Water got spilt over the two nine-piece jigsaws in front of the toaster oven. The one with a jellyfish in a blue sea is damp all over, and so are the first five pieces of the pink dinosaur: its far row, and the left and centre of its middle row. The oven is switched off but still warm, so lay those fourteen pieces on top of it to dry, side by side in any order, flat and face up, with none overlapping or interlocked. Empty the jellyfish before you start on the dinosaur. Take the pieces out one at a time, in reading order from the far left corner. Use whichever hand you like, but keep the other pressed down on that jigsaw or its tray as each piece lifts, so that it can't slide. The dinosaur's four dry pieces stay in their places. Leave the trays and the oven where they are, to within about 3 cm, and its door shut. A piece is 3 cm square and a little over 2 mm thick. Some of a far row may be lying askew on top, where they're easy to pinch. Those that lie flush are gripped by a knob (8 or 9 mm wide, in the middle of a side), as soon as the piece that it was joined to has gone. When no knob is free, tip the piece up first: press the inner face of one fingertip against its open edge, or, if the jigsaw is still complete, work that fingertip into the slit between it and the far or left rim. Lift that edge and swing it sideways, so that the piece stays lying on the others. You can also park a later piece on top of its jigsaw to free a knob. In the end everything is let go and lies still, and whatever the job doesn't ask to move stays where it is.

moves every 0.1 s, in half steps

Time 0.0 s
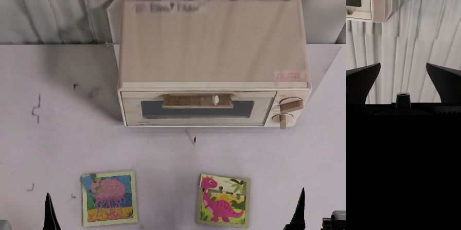C566 R568714315505510599400500505084 L445706312504506600401511503084

R492500502498484498460 L504520510484498497460
R486500503494468496460 L507540520468494497460
R472498503494454496460 L505548528460490496460
R464488502498448496460 L501542530462488496468
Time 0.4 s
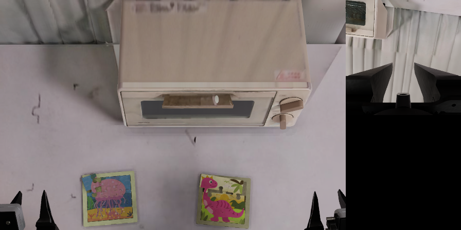C566 R567719315489518598401500489031 L447715316503527596401513499033

R464476502502448494462 L503542530462488494481
R466470504504448490478 L505542530462490494493
R466466506507448488500 L505546528462490494500
R466472506504450490500 L505548528460490494500
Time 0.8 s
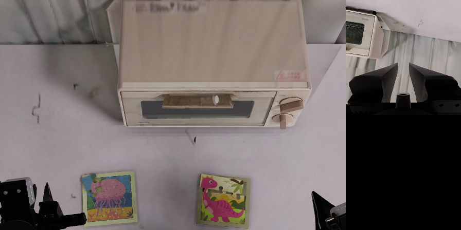C566 R562719315460521589409500459000 L449723321499551586402515490020

R462482506502452490500 L505552528458490496500
R458492506502452490500 L505554526458490496500
R446508504500460492500 L505550522462490496500
R436516503502468494500 L503544518468492497500
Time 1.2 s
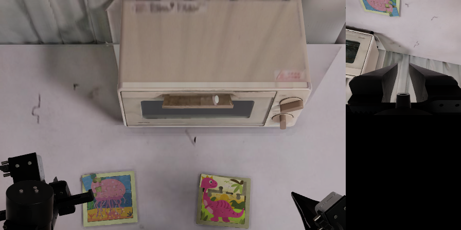C566 R552721315438525575423502436000 L451732325497571570403514482020

R436520505502474494500 L503538516472494497500
R440526507502480496500 L505538516472494497500
R440526509502484496500 L505538516470494497500
R437524511502484498500 L505540514470494499500
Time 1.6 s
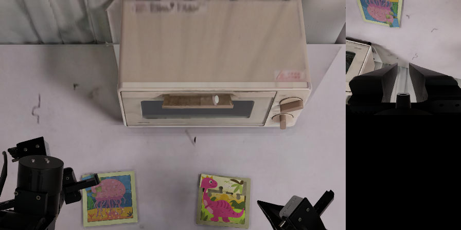C566 R539729314429528564434502425000 L452738329497582557404513476020

R461508514504490498500 L502530506480496499500
R461508514506490498500 L502530506480496499500
R446520510502486498500 L503534512474496497500
R436528509502484498500 L503540514470494497500
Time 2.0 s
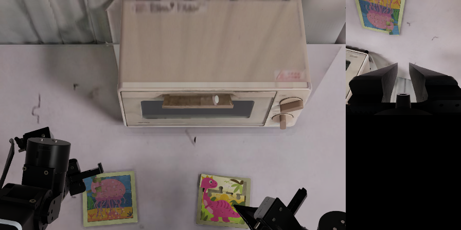C566 R530735313423531556441501419000 L453744331497589545404511472020

R457512514504490500500 L500530504478496499500
R457510516506490500500 L502530504478496499500
R443520515504486500500 L502536510474496499500
R431528513502484500500 L503542512470496497500
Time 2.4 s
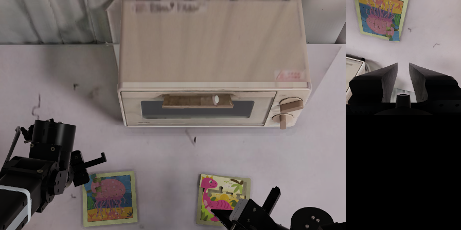C566 R520740313419532549449501414000 L454748334497595533405508469020

R453514514504490502500 L500532502478496499500
R453516512502490502500 L502532502478496499500
R441526511500486500500 L502536506474496499500
R430532509500482500500 L504542508470494497500
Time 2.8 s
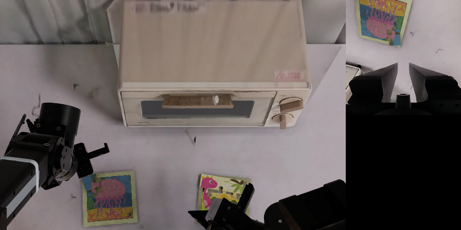C566 R510746314415533541457501410000 L455753337499598520406506466020

R454522510500490500500 L500534500476496499500
R454522508500490500500 L500534500476496499500
R442530507500486500500 L502538504472496499500
R432536505498484500500 L502542504468496499500
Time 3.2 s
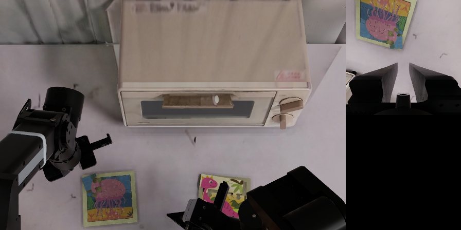C566 R501751314412534533466501406000 L456758340500600507407502463020

R452526506498488500500 L500534496474496499500
R460522506498490500500 L498522490484498501500
R462522504498490500500 L497514488492498502500
R462522500498490500500 L496512490494500502500
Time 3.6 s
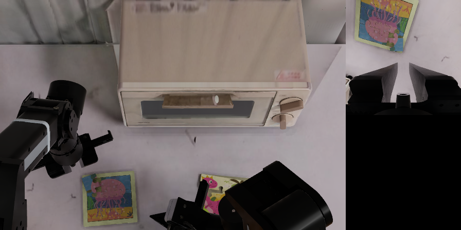C566 R494755314410535527472501404000 L456760340501600500408501462020

R468518503498492500500 L496512490494500502500
R472516503498494500500 L496512490494500502500
R476514503 L494512490494500502500
R480512503498496500500 L496508492
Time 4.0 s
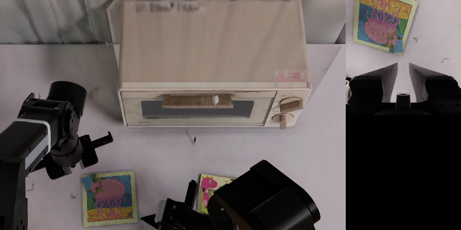C566 R490758314409535523475500403000 L456761339500600499408500462020

R482510505498496500500 L498504496
R480510503 L498504498
R480512499498494500500
R484510501
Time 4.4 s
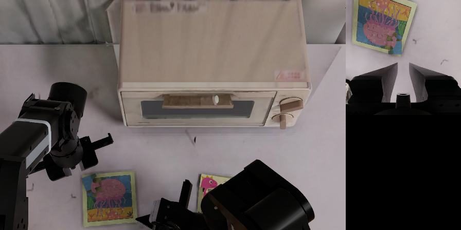C566 R487759314409536521477500403000 L456762339500600498408499462020

R490506504
R492504502
R492502502
R492502502
R492502502
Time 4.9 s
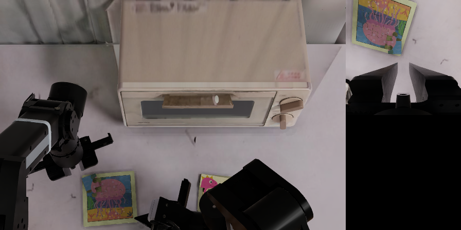C566 R487759314409536521477499403000 L456762339500600498408499462020

R494502500
hold
hold
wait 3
R498518506
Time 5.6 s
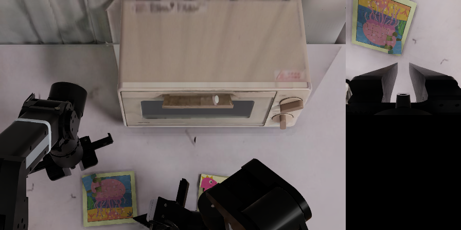C566 R486760315409535520478499402000 L456762339500600498408499462020

R495532512
R497530512
R500520510
R502518508
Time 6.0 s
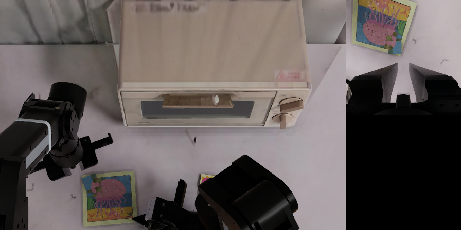C566 R485766316409536519478498402000 L456762339500600498408499462020

R502512506
R502508506
R500508508
R500512508
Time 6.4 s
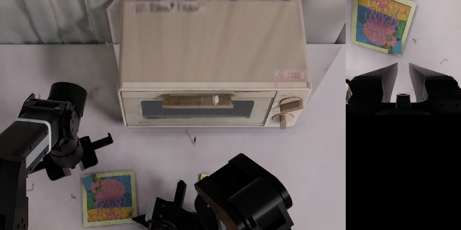C566 R485769316409536519478498402000 L456762339500600498408499462020

R502508506
R504508506
R504510506
R504510504
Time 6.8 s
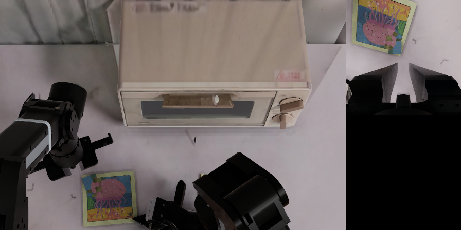C566 R485770317408535519479498402000 L456762339500600498408499462020

R506506504
R506506502
R506506502
R506506502
R506506502
R506506502
R506506502
R506506502
R504506502
R504504502
R502504500
R502506500
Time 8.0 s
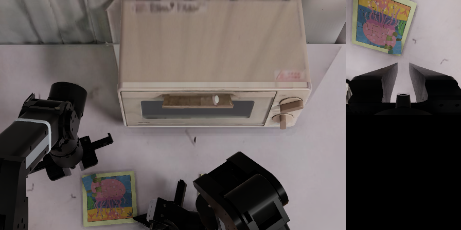C566 R485771317408534520479499402000 L456762339500600498408499462020

R502504500
R502504500
R502504500
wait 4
L515512487516500507500
L529524473530500511500
L527518483526500509500
L520506499532498509500
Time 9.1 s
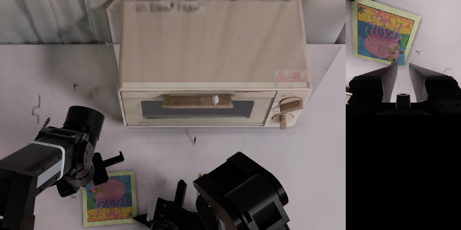C566 R485771317408534520479499402000 L460765334494599510407498463020

L514500499539496514500
L518500493545498516500
L518498497547496514500
L512504505540496512500
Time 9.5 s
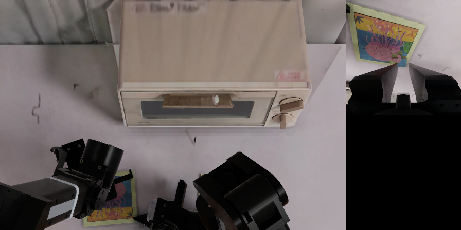C566 R485771317408534520479499402000 L463766331484593534407498463020

L510508508530496507500
L506510506522496505500
L502506504514496503500
L500506504508498500500
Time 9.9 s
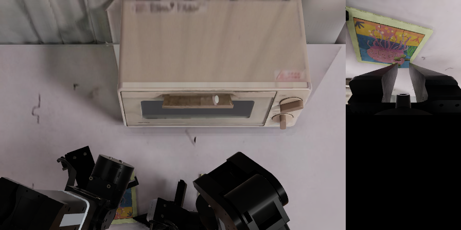C566 R485771317408534520479499402000 L464768331481588544407499462020

L500510504
L500514500
L498514500
L498508500
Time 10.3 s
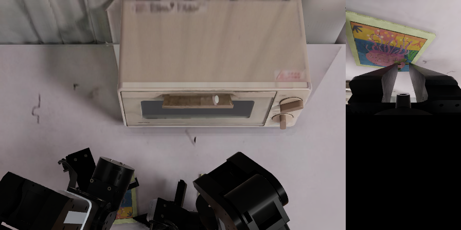C566 R485771317408534520479499402000 L464771331481588544407499462020

hold
hold
hold
hold
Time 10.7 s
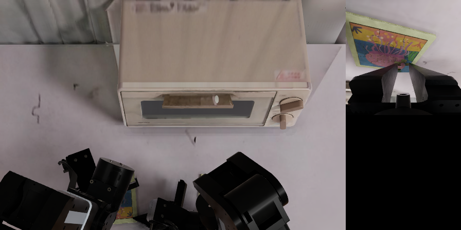C566 R485771317408534520479499402000 L464771331481588544407499462020

hold
hold
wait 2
L500500500
L500504500
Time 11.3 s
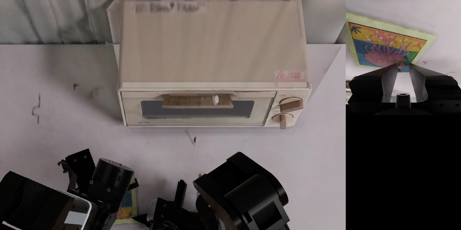C566 R485771317408534520479499402000 L463771332481587545407499462020

hold
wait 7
L500500500
L500498502
hold
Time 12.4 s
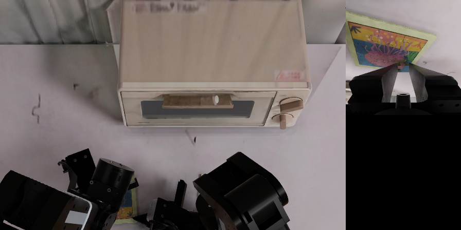C566 R485771317408534520479499402000 L463771332481587545408499462020

hold
L502498500500500500479
L502498500500500500479
L504496500500500498491
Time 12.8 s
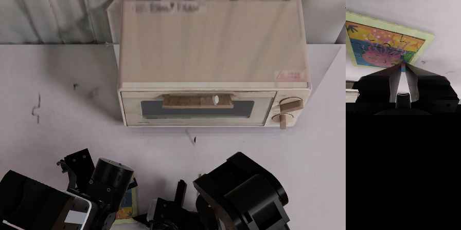C566 R485771317408534520479499402000 L463771332480587545408499461007

L506496500500502498493
L504486502500502498493
L502476502500500500493
L500480504
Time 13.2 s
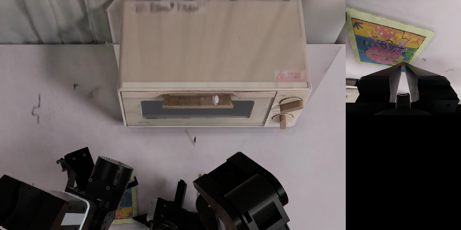C566 R485771317408534520479499402000 L463769332481588544408500462007

L500490502
hold
L500496502
L500496504
L500496504
L498496504
L498496504
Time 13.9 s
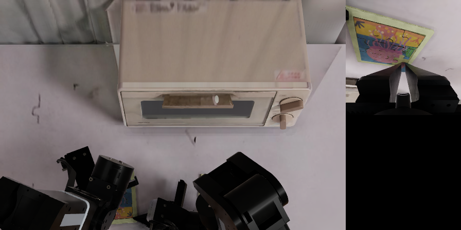C566 R485771317408534520479499402000 L464769331481588544408499462007

L498496504
hold
hold
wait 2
L500476500
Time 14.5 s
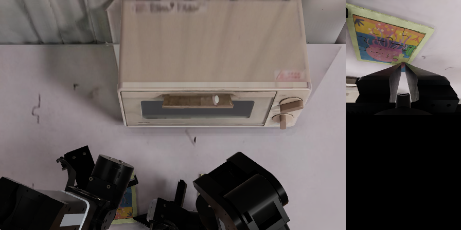C566 R485771317408534520479499402000 L463768332481587545408499462007

L500452500
L511424515500506500493
L525412525498510500493
L533404533496514500493
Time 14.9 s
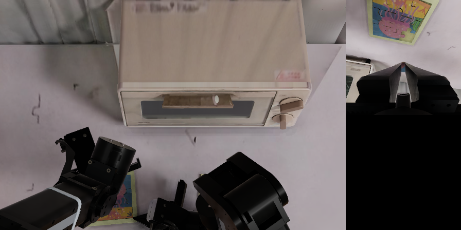C566 R485771317408534520479499402000 L466752337483586548407501464007

L533406529494516502493
L533408527492518502493
L533408527492518502493
L535408528494518502493
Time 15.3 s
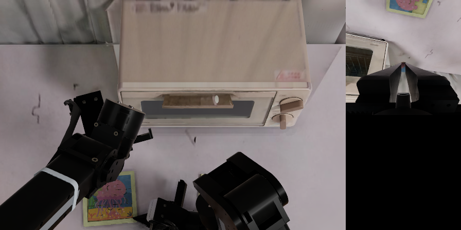C566 R485771317408534520479499402000 L472732346486586549404500472007

L535408528494518502493
L534414536494518500493
L532424541492518500493
L530450549492518500493
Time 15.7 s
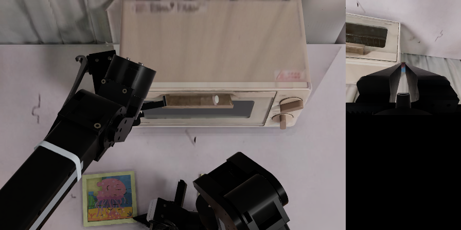C566 R485771317408534520479499402000 L479715355491586550402501482007

L526470553494516502493
L518488541494512502493
L516498547494512500493
L519504559496514500493
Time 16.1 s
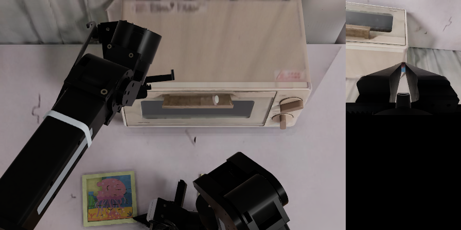C566 R485771317408534520479499402000 L482711366494587549401499488007

L516510545496510500493
L514516545496510500493
L517516557496512498493
L514516543496510498493
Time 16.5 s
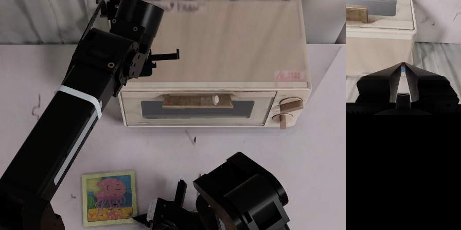C566 R485771317408534520479499402000 L484713376496587549400499493007

L510520542496510500493
L515518557496512498493
L514518543496510498493
L509530518494508500493
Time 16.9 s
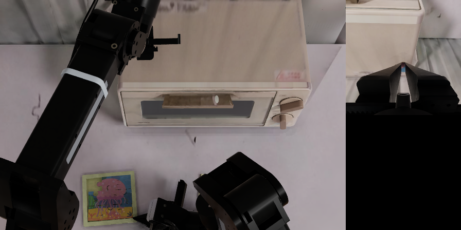C566 R485771317408534520479499402000 L485716385497587549400499497007

L507530514496506500493
L511534513
L508536506
L506522502
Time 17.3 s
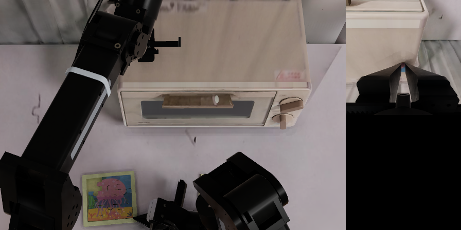C566 R485771317408534520479499402000 L486721387497588548400498498007

L506510500
L506502500500502496514
L506502500500502496513
L506496500500502496510
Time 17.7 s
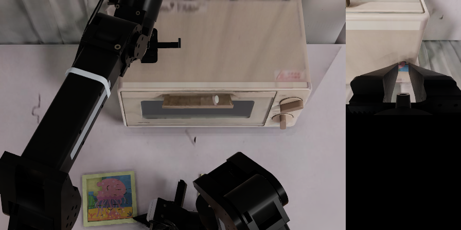C566 R485771317408534520479499402000 L486721387498588548400499498019

L506488500
L504466500
L504448498
L502470496
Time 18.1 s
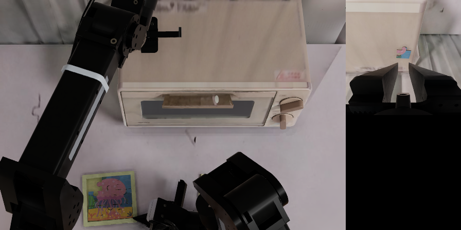C566 R485771317408534520479499402000 L486712388499586551400500498019

L502500492494502502500
L502516492494502502500
L504512494
L504506498
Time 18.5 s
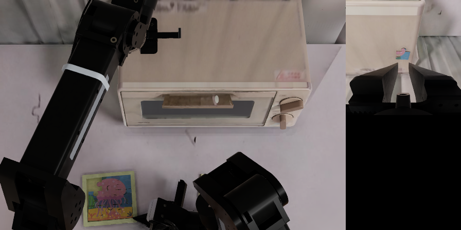C566 R485771317408534520479499402000 L486713387498587548400499498019

L506502500
L504502500
L502506498
L502506498
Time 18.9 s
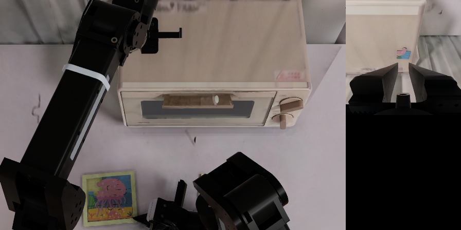C566 R485771317408534520479499402000 L486713387499587549400499499019

L502504500
hold
hold
hold
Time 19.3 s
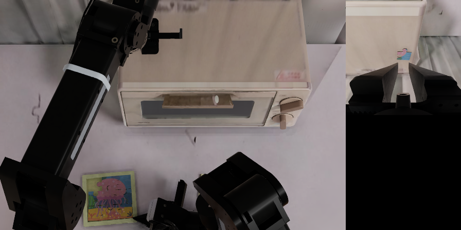C566 R485771317408534520479499402000 L486714387499588548400499499019

hold
L495498470500514498500
L491496442502528496500
L494484456506524494500
L496480462510526494500
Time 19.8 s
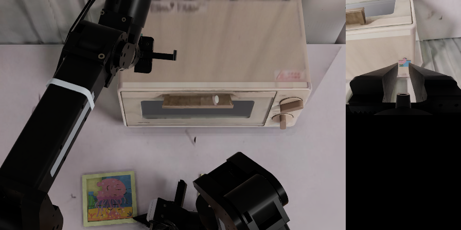C566 R485771317408534520479499402000 L485713377507588548401501512019

L491494444506532496500
L494496454504526498500
L494494460508530496500
L490506446508536496500
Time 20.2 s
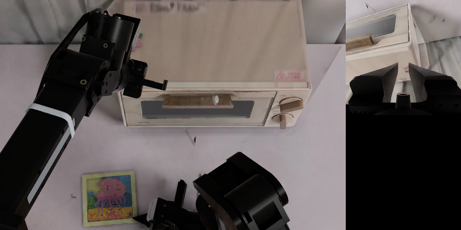C566 R485771317408534520479499402000 L483714367517587547405502531019

L487514435506542494500
L487514443508542494500
L486526449508544494500
L486534451508544494500
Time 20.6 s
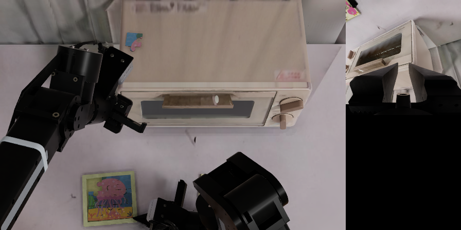C566 R485771317408534520479499402000 L480720355531585542416504554019

L486544457508544494500
L486548461508544494500
L487554467508544494500
L487558471508542494500
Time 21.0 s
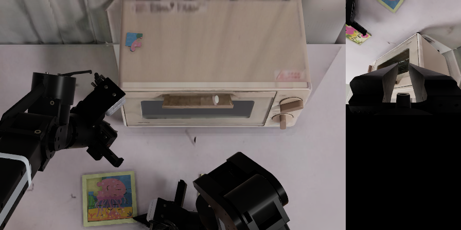C566 R485771317408534520479499402000 L476731348544583534433505574019

L493540484506530494500
L491542484506530494500
L491550482506534494500
L491546478504528496500
